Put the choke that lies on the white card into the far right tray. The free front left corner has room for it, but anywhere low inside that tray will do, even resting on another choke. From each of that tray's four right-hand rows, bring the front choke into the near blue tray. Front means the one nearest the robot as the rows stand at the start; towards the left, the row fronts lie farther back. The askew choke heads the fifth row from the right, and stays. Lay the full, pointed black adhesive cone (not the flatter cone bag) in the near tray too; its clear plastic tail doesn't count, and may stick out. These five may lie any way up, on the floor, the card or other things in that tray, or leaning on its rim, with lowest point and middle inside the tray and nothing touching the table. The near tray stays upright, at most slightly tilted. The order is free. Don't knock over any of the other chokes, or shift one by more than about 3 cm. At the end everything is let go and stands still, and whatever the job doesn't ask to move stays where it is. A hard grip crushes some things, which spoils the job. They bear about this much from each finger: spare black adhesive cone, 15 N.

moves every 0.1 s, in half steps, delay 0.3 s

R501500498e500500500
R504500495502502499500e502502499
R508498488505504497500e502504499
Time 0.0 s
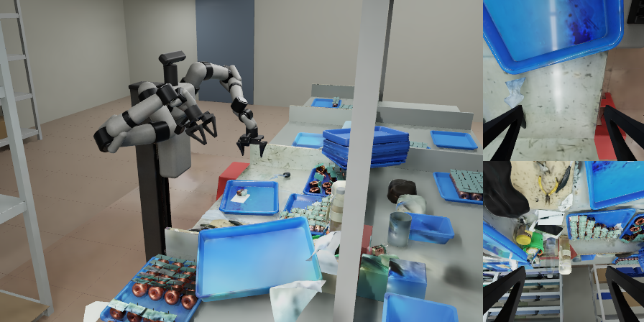C520 R474616633553583482536497593089e380612626 L516665732501600499407501536089e486580803

R511496478507506496500e505504497
R516494469510510495500e507506496
R518494462511512493500e508508494
R522492456511512491500e510510495
R523492451514514490500e512512493
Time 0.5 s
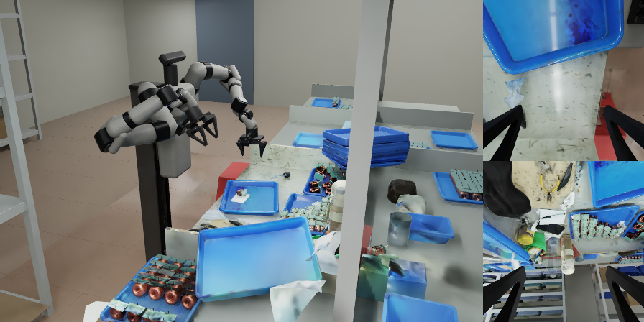C520 R475616630553583482538496592089e380612626 L516665732501600499407501536090e486580803

R527494447516516488500e515512492
R528496444518516489500e517514491
R530500442518516489500e522514490
R533502441518516489500e524514489
R536506442520514489500e529514488
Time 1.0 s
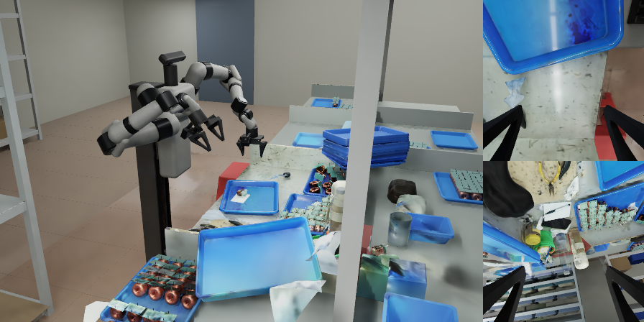C520 R481616618555582484548484586089e383614624 L516665732501600499407501536090e486580803

R540510443520514489500e531514488
R545514447520514489500e533512487
R549520454519512491500e537512488
R554526460521510494500e541512488
R559528470519508493500e545510489
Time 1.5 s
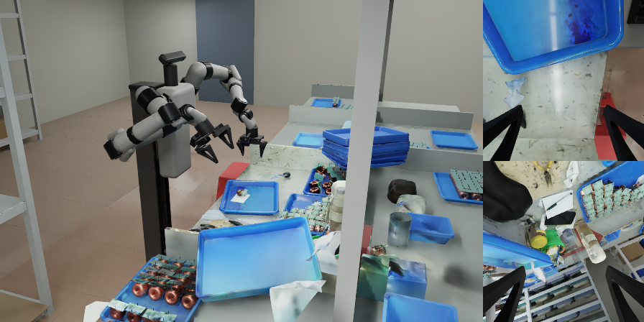C520 R490621602559580491558466574089e391618621 L516665732501600499407501536090e486580803

R563530479518508495500e545508489
R567536493518504497500e549504490
R572538503515500498500e553502491
R575536515511498499500e555498492
R576536525508496500500e556494494
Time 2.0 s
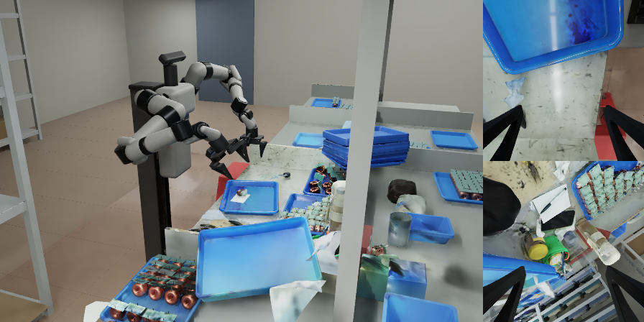C520 R502631594559580498563455564089e400621618 L516665732501600499407501536090e486580803

R576536538508492502500e558490495
R574538546505490504500e559488497
R572534553501488504500e559484499
R567532560496486505500e556480500
R562530565494484506500e556476502
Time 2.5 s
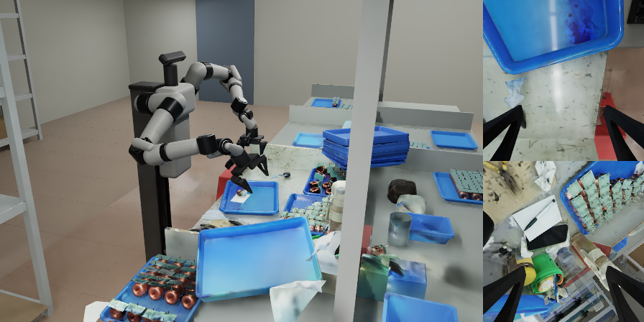C520 R521647600554584509563453562089e415619616 L516665732501600499407501536090e486580803

R554528564490484505500e553474504
R548526561488484505500e549472504
R540526560486482506500e548470506
R534524554484480505500e545470510
R528520551484480504500e541468508
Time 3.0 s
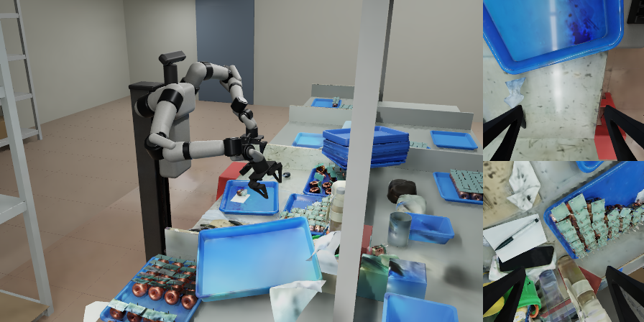C520 R534660616545589510557463573089e429614617 L516665732501600499407501536090e486580803

R523518542482482505500e537468509
R516516536482482505500e534470511
R515514532482482503500e530470511
R511512524483484501500e526472510
R509510519483486501500e522476509
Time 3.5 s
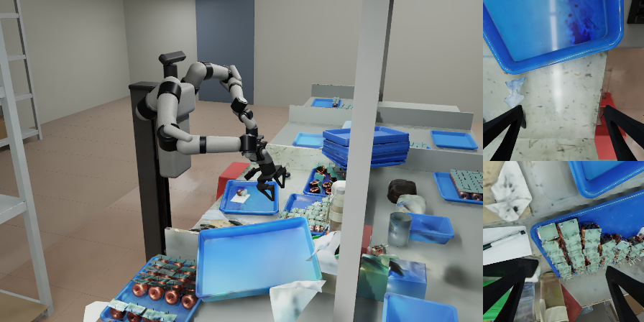C520 R539669628535593503546480587089e439607619 L516665732501600499407501536090e486580803

R507506512485488502500e520478510
R507506511489488501500e516482509
R506502508492490500500e513484506
R504502507494494500500e509488505
R505500506e505494504
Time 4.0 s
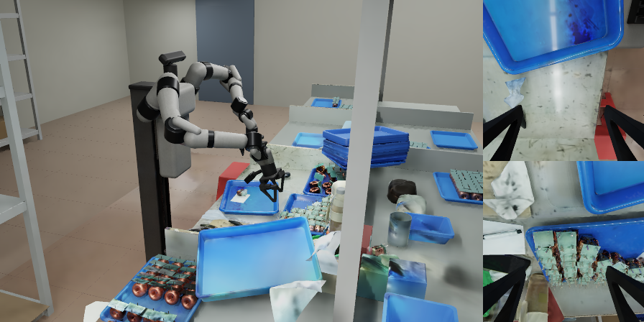C520 R539674632532594492534496594089e444601621 L516665732501600499407501536090e486580803

R507498504e504498501
R505498504
R505498506
R505498506
R505500506
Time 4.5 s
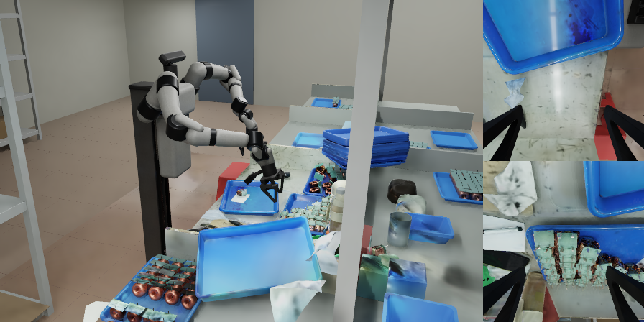C520 R539674632531594489531501595089e446599622 L516665732501600499407501536090e486580803

R503500505
hold
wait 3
R504514499500498500460 L497504495501510498475
R509528499498498499460 L493508488501520496475
R513548498500500500468 L487516475502542494489
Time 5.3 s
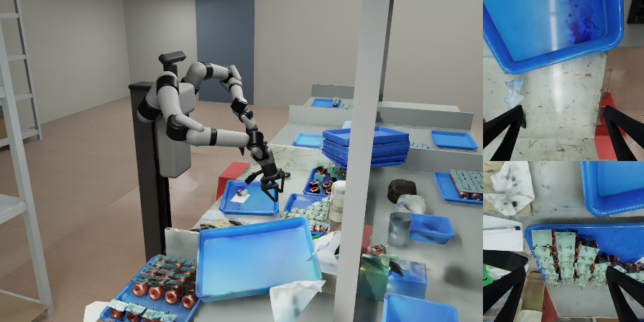C520 R540674633532594490530500595089e447599623 L516665732501600499407501536090e486580803

R515564500502500501488 L486520464503558490500e511484476
R513552500 L483522459505564489500e516484469
R509534505 L493516454505566485500
R508514502 L494516450502568486500
R504504499 L481526459505568489500
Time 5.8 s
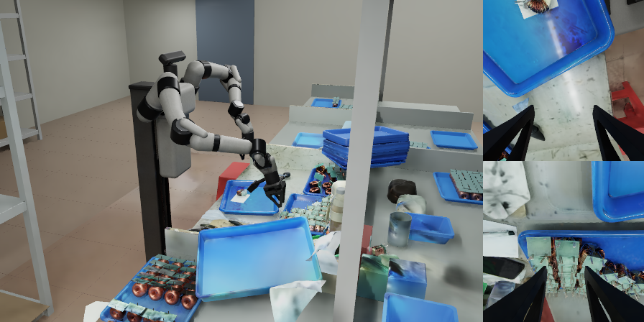C520 R543684631532594489530501596042e450604625 L511670727504600500424503564064e487579800

L481526461505566489500
L482522457504566489500
L486522456504566489500e525498458
L484524455504568489500e527498454
L485522452502568486500
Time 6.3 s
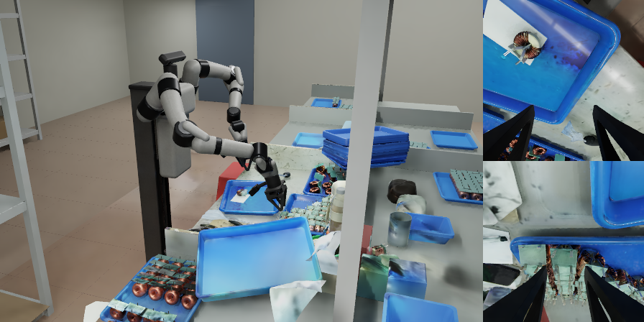C520 R544687632532594489529501596042e451606627 L508675716513599497470507595064e492579794

L482522450502568488500
L479524458503562490500
L486518462503554490500
L491512474502538492500
L493508481501524496500
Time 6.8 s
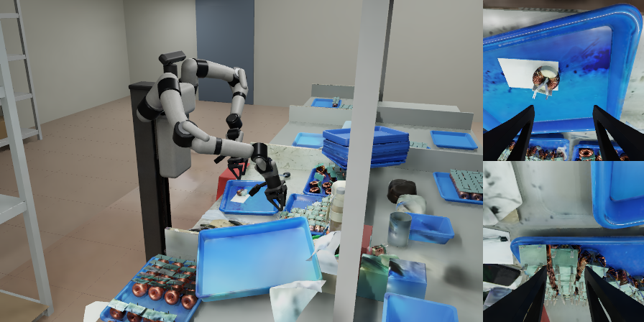C520 R544687632532594489530501596042e451607627 L502682705519598490535503594064e498580783

L498504493501512498500
hold
hold
hold
hold
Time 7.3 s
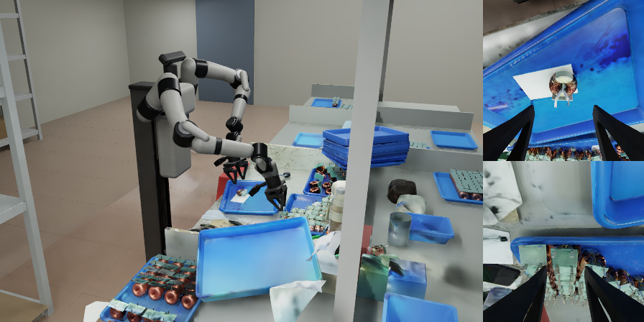C520 R544687632532594489530501596042e451607627 L500684700520597486557500582064e501581777

R502508499 L500510500500508500500
R505516497 L499516498500514500500
R505526497 L499534496500514500500
R506528500 L500546492500514500500
R508524502 L500554494501508502500
R508518502 L499548491
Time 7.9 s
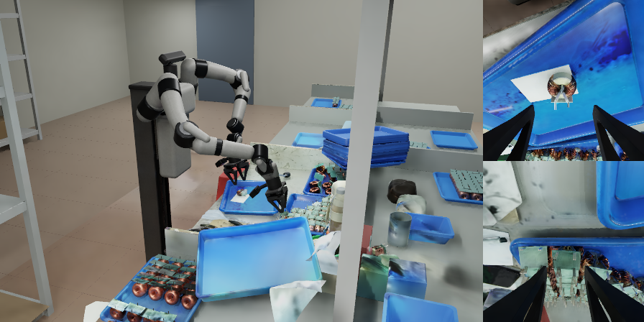C520 R545689631533594489530501595042e452608628 L501687700520597485562499578064e501582775

R505508504 L501536490
R498504499 L499526491
R498504499 L500514494
L497504495
hold
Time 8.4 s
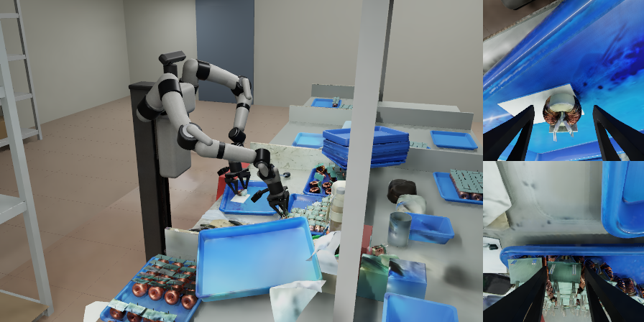C520 R546693631533594490529500596042e455610630 L502698699519597485566499575064e503589771

hold
hold
L499500496
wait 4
R500498500500498500479 L501500498500500500464
R500500500500498500479 L500500500500500500464
R500498500500500500488 L502500501500500500479
R500500500500500500488 L502500501500500500489
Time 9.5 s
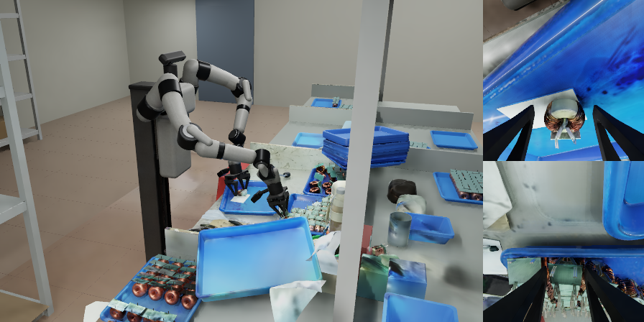C520 R546693631532594489530501596038e455610630 L502699699519597484566499575057e503590771

R500500500500500500488 L502500501500500500489
L502500501500500500489
R498478499 L501482502
R496458499 L502464501
R482428503498498501490 L511432497
R469410507497498503490 L522412496
R455438516498494508490 L568434489501486498490
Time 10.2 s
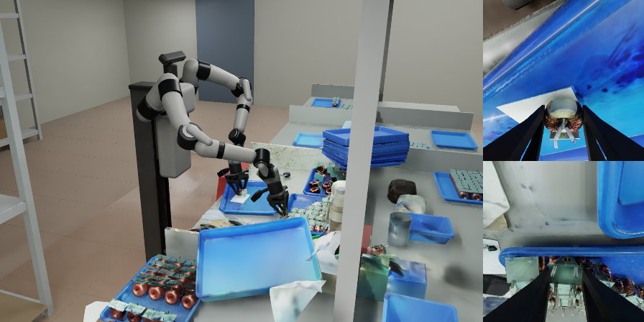C520 R546692632532594491529499596033e454609629 L502697698519597484566500575040e503589771

R447472515496494511490 L603466483501476498490
R419498540500490519490 L622492483502470499490
R398502561501486523490 L614500476502472501490
R396496573501486525490 L609502464501470502490
R401494577499486525490 L607504457501466502490
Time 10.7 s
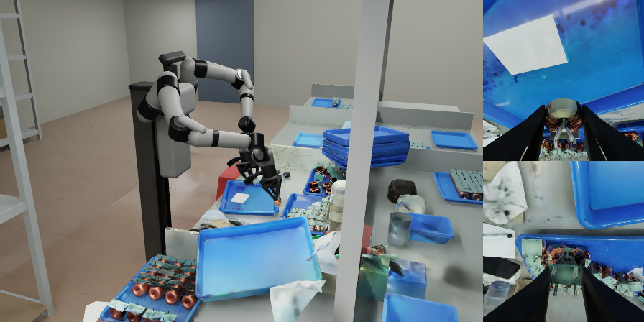C520 R536678638526596492525501597033e447600623 L519683695521597485557500582040e503581771

R421516568499486523490 L604504446501458502490
R439536555500488519490 L598508440501454504490
R469554526499492516490 L590510431499454504490
R488566513502492515490 L582512429499456504490
R497554503501496509490 L553538443501462504490
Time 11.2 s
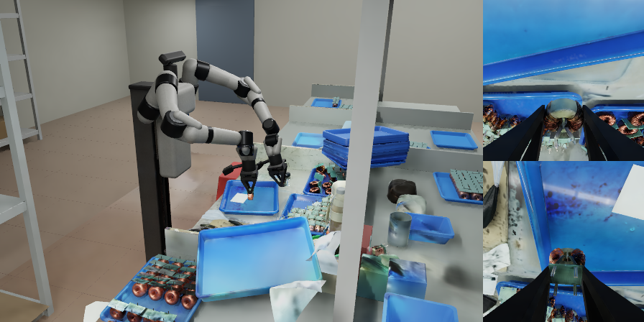C520 R512681658506600496511504599033e443597621 L551682685526596494526499596040e506589757

R500534506 L525564458501468502490
R503512505 L496576474501478504490
R505502504 L479570481501484504490
L483546487499492502490
L489532495
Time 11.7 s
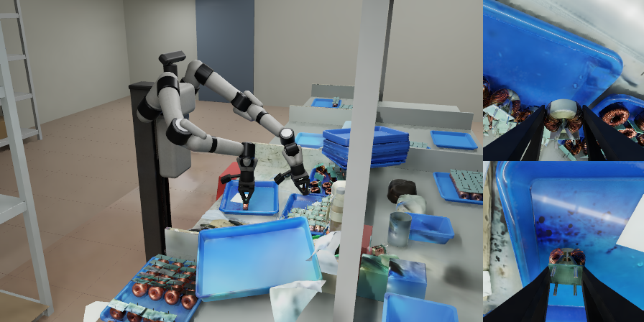C520 R508693660497600496506505600033e447604624 L571690675526596504488499599040e504600731

L496514499
L497502497
L499498498
hold
L501496498
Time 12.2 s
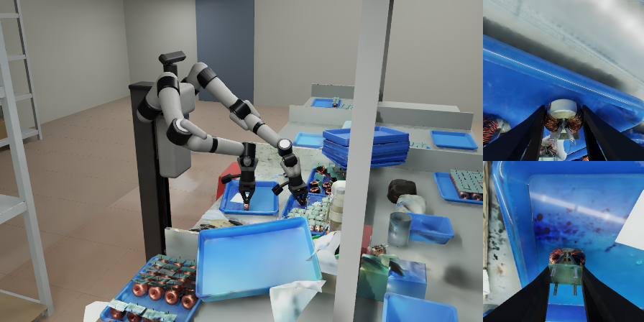C520 R509693660497600496506504600033e447604625 L568700673525597504482500598040e502608727

hold
hold
hold
R498500499500500500514 L500500500500500500516
R498500499500500500514 L501500498500500500516
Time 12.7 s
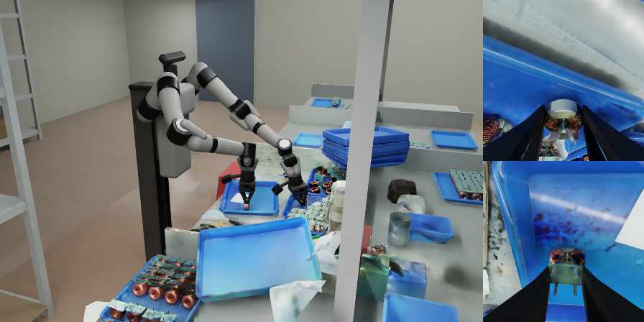C520 R509693660497600496506504600033e447604625 L568699673525597505483500599040e502608727

R500500500500500500511 L500500500500500500512
hold
hold
hold
hold
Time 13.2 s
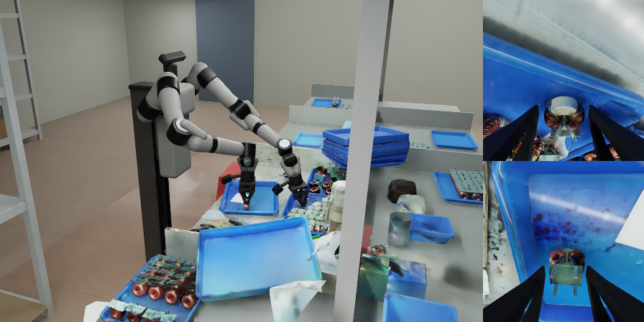C520 R509693660497600496506504600046e447604625 L568699673525597505484499599055e502608727

R500482500 L498480499
R500462500 L494460498
R510434486497502495500 L505420504
R510454480495502496500 L511434505
R515448473495502496500 L510422514
R538464445491512483500 L496446555497482503500
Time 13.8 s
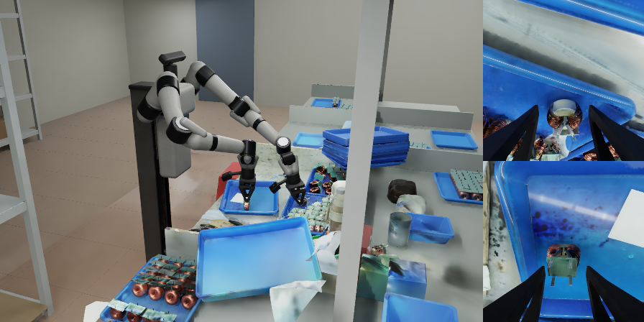C520 R509689661498600497507503600046e447602624 L565695672523597505484499599055e502603728

R571474405481520465500 L498458596496466505500
R580492389479526458500 L509484641496450505500
R569506396483526461500 L506502657495446509500
R564510407486522462500 L498508652495446511500
R565508409486522464500 L497504646493446508500
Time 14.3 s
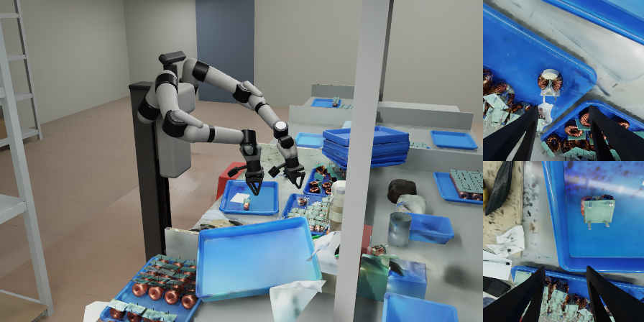C520 R521678647516598487518510598046e443596621 L564681682521598504469503595055e506590744

R550526432490514478500 L497502641491448508500
R537548455496506493500 L496504643491446508500
R525548487 L495506645493446508500
R516534501 L492508644493446510500
R510514503 L491510627493452510500
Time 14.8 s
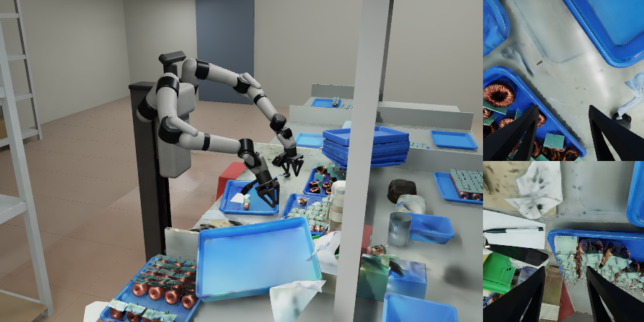C520 R537682624539587470537515592046e441601620 L563682718509599505428504569055e504584769

R506502502 L493508613493456508500
L494504574494470505500
L495504544498482501500
L495502515498494501500
hold
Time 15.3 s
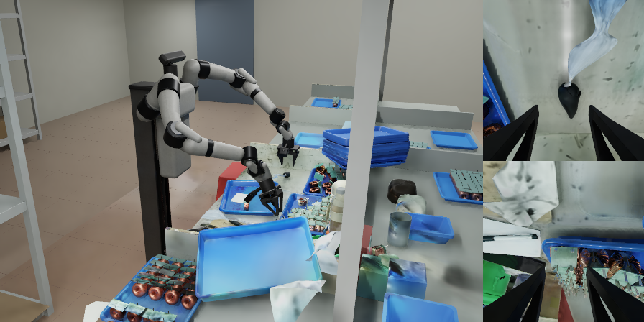C520 R540688623539587471537514592046e444606622 L562683748500600501407500535055e499581785

hold
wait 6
R503508497505498497500 L502512501500506500500
R505518491509496497500 L504524501500514500500
R504526487507498498500 L506546508502514499500
R504532493504498501500 L506560508502510499500
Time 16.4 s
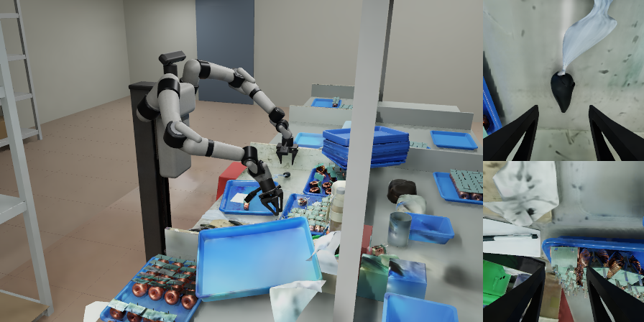C520 R541687623539587472537513592046e444606623 L561684753499600499404499529055e497582788

R508528502 L501560502502506499500
R508522502 L500554500
R504512501 L502538499
R500506500 L504526499
L506514502
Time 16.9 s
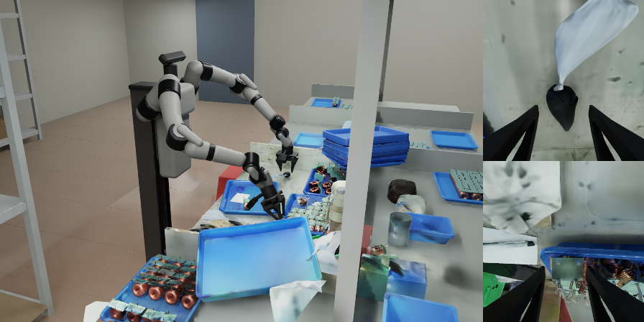C520 R543693620541588476535509593046e446609624 L561695754498600499407499537055e499588786

L508504502
L506500502
L505500504
L505500504
L505500504
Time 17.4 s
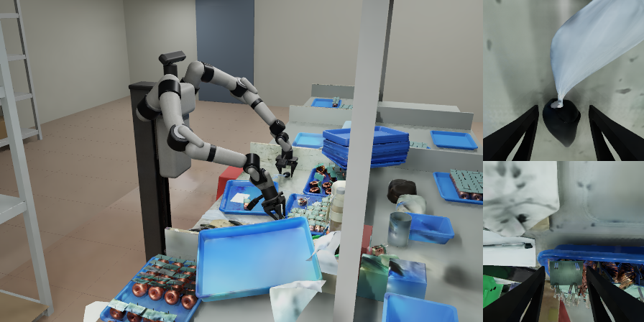C520 R543694620541588476535509593046e447610625 L561700754498600499407499537055e500592784

L503500503
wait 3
R500500500500500500495 L500500500500500500495
R500500500500500500495 L502500501500500500495
R500500500500500500495 L502500501500500500495
R500500500500500500495 L500500500500500500495
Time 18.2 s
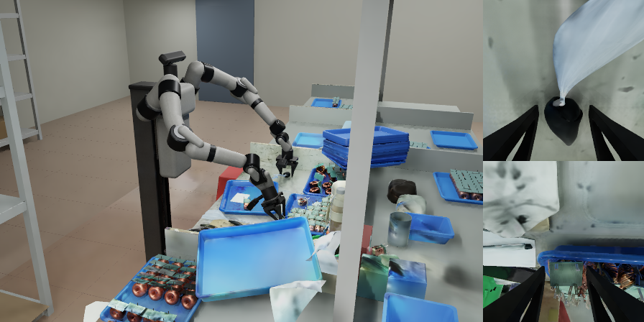C520 R543694620541588476535509593045e447610625 L561700754499600500407499537054e500592784

R500500500500500500495 L499500498499500502495
R500500500500500500495 L499500498499500502495
R499500502500500500495 L500500500500500500495
R499500502500500500495 L499500502500500500495
R500500500500500500495 L498500501500500500495
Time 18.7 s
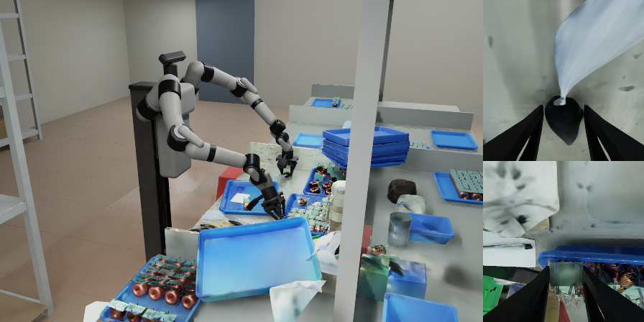C520 R543694620541588476535509593035e447610625 L561700754499600500407499537043e500592784

R500500500500500500495 L498500499500500500495
R500500500500500500508 L500500500500500500495
L500500500500500500495
hold
hold
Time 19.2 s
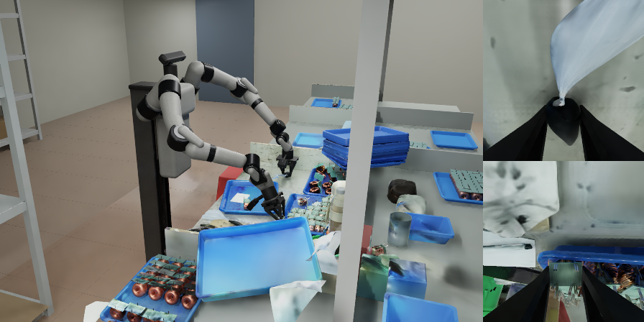C520 R543694620541588476535509593034e447610625 L562700754499600500407500537033e500592784

hold
R499482502 L500480500
R498464501 L500462500
R496424501 L496430493500502500500
R497390497 L490410486
R484408531501496509500 L460434452500524500500
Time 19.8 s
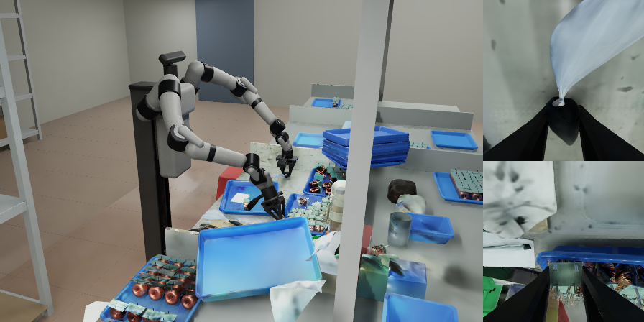C520 R543693621541589477535508593034e446609624 L561698753499600500408500538032e500591785

R471442562506490521500 L434468428501544498500
R457478600511484533500 L409494407499556502500
R451494619513482540500 L409498401498558501500
R458498623516480538500 L418492398497558497500
R463498614514482536500 L417492395499560498500
